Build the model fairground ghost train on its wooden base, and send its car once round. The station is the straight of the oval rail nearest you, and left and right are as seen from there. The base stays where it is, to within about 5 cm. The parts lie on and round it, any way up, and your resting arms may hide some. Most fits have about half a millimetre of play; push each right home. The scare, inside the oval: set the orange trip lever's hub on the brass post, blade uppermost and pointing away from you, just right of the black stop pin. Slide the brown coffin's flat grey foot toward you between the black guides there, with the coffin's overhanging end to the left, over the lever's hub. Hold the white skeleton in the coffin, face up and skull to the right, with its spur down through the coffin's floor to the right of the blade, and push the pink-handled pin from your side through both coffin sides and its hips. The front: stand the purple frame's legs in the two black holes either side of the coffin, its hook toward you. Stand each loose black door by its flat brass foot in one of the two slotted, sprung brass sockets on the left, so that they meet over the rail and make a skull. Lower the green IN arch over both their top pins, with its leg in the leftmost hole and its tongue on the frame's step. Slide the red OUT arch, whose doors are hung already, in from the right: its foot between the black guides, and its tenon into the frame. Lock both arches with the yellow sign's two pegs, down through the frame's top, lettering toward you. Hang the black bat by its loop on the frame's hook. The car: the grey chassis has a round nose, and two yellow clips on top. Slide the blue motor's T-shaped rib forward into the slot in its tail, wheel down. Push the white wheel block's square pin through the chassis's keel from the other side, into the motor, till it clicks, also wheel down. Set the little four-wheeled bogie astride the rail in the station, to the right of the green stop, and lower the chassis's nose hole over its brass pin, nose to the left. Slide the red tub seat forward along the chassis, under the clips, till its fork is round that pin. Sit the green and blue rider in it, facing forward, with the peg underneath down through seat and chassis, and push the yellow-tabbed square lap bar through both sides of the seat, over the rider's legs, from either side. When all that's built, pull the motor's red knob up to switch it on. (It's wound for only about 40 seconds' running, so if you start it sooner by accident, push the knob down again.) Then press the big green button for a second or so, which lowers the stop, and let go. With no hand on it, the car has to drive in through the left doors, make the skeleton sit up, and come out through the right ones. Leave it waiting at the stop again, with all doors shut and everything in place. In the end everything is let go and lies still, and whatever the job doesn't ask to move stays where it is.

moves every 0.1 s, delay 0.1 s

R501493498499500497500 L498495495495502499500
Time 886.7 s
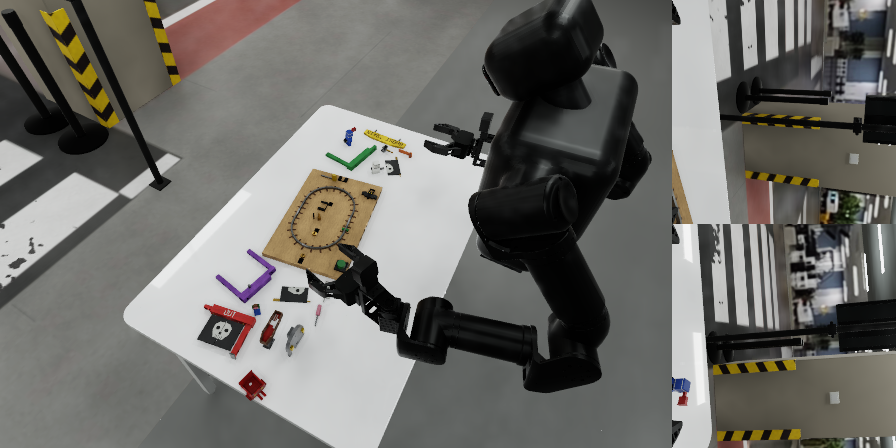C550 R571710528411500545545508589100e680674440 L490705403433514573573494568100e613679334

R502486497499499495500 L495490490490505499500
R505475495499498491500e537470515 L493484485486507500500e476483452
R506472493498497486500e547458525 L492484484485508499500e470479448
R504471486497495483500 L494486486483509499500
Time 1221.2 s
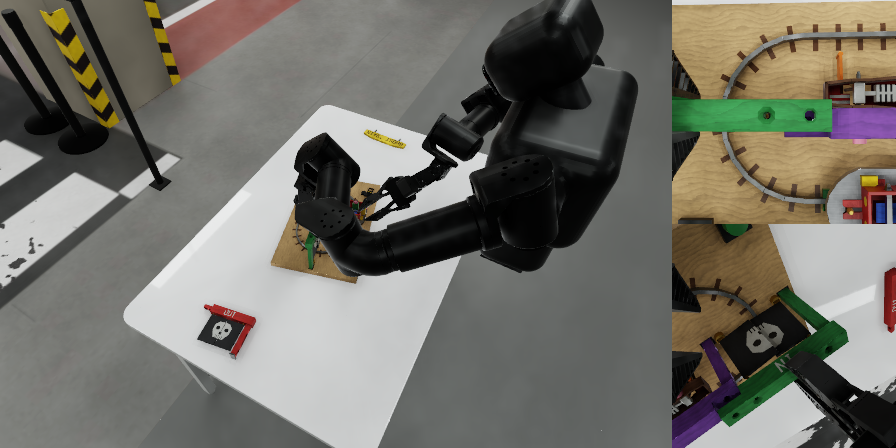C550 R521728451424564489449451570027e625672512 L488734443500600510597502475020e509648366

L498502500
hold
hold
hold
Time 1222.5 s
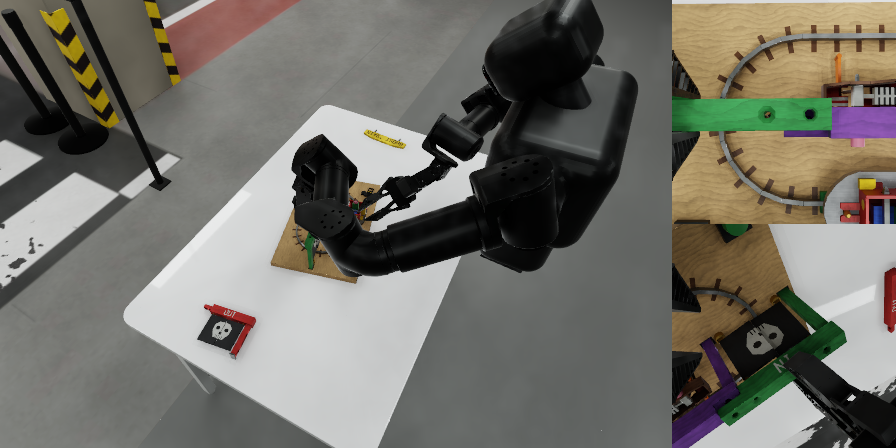C550 R521728451424564489449451570027e625672512 L487736444501599511597501476020e509648366

L499504499
hold
hold
hold
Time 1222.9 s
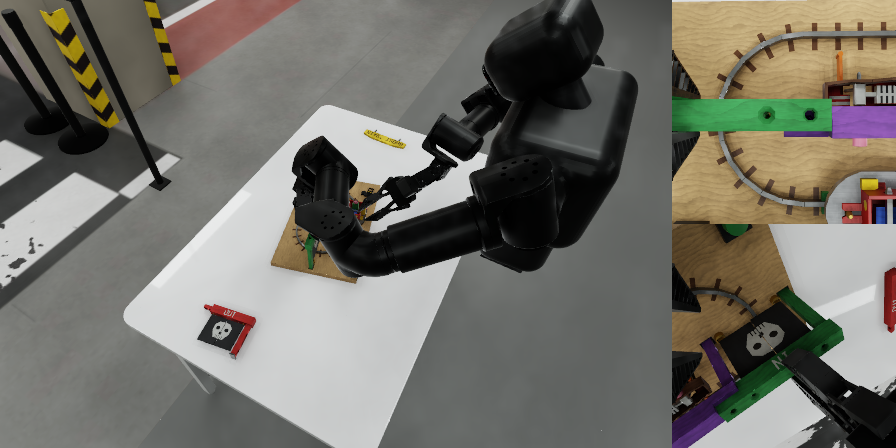C550 R521728451424564489449451570027e625672512 L487737444501599511597501476020e509649365

hold
L499501499
L500503499502499501490
L500502499
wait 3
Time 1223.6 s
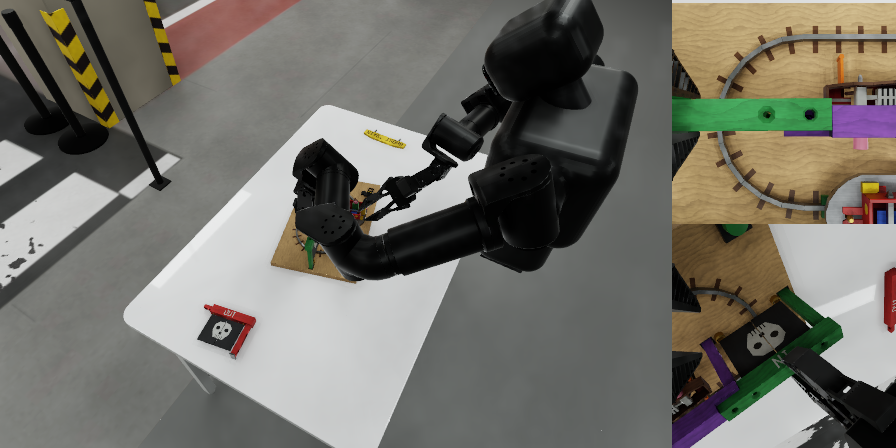C550 R521728451424564489449451570027e625672512 L487737443500599512597503477021e509650364

L501500500500500500514
L501500500500500500509
L501500500500500499507
L504501500
L504501500
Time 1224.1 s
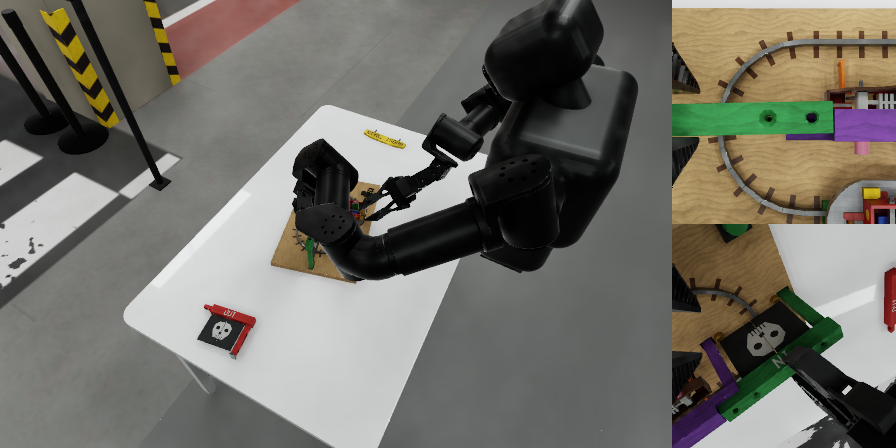C550 R521728451424564489449451570027e625672512 L486737443499599512597504477028e509650364

L503500500
L502500500
hold
hold
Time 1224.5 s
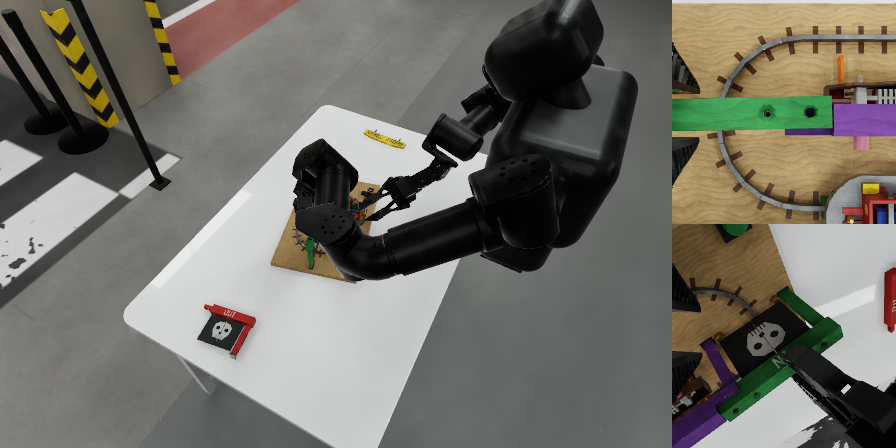C550 R521728451424564489449451570027e625672512 L487737443500599512597503477028e509649364

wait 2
L500494499
L500487499
L499477498
L498472497
L488477487499508502511
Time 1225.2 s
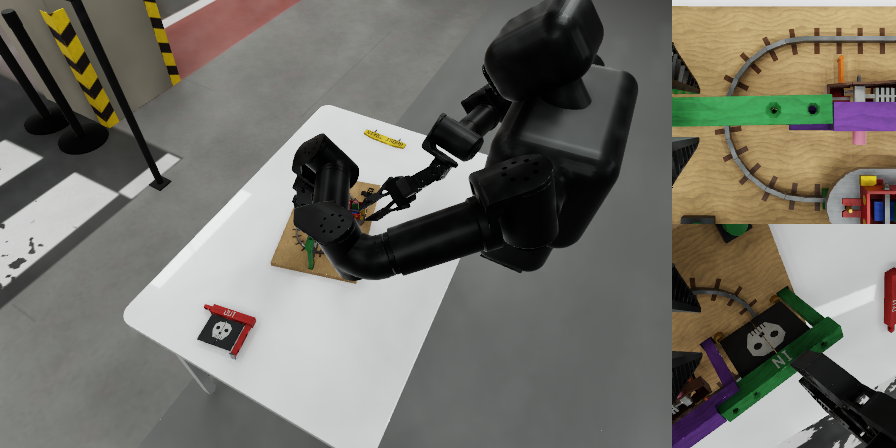C550 R521728451424564489449451570027e625672512 L487730442501599512597502477028e508646362

L480486478498515504511
L483495481498510504509
L487498483498511503500
L484499480497516504500
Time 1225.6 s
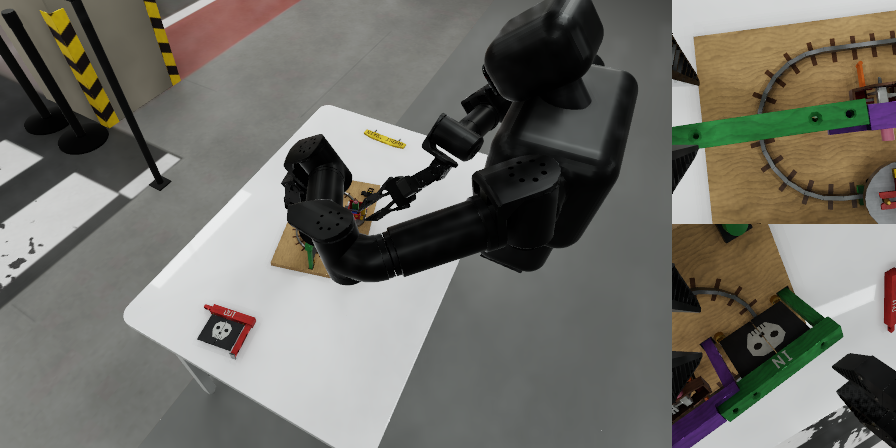C550 R521728451424564489449451570027e625672512 L482726435499599510591505459038e506638355

L478500473496518505500
L480502475497519504500
L480503476497518504500
L480504476496518505500
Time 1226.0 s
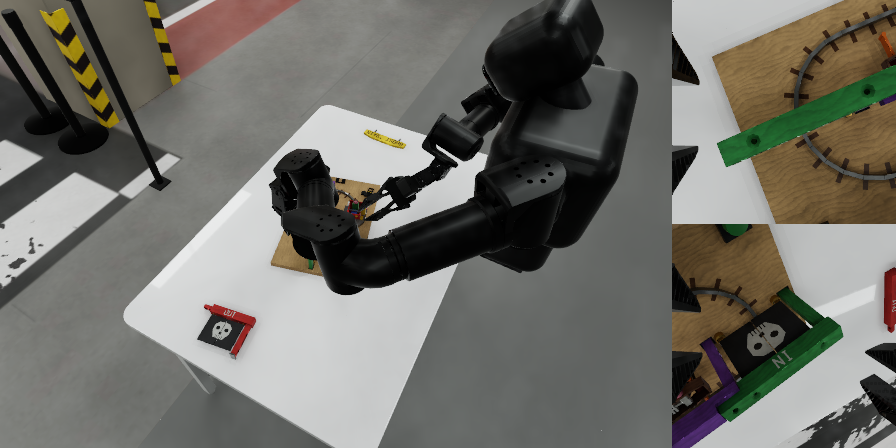C550 R521728451424564489449451570027e625672512 L475726427496600507578508439039e506634348

L481504477496518505500
L481505477497518504500
L481506478497518504500
L481507478496517505500
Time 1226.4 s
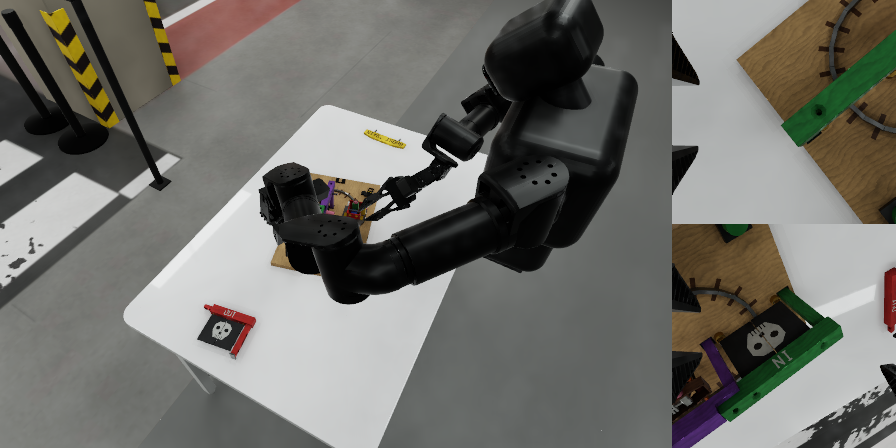C550 R521728451424564489449451570027e625672512 L468728418491600505558509419039e507631343

L481508478497518505500
L481509478497518504500
L480510477496517504500
L481510479497518505500e501504498
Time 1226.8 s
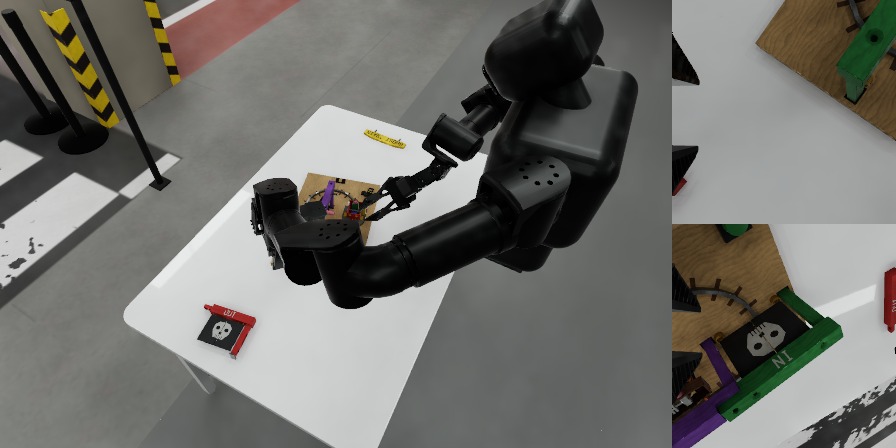C550 R521728451424564489449451570027e625672512 L460732409486599503534508406039e507630341

L481511479497518505500e501505499
L482513478497518504500
L480514478497518504500
L480516477496518504500
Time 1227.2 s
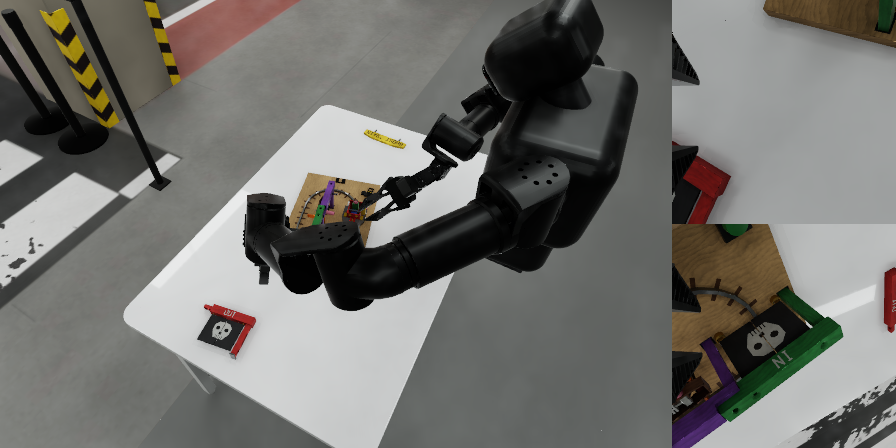C550 R521728451424564489449451570027e625672512 L453736400481598504507505400039e507631341

L479517476496518504500
L480517477497517504500
L487511484498510502500
L490511487498507502500
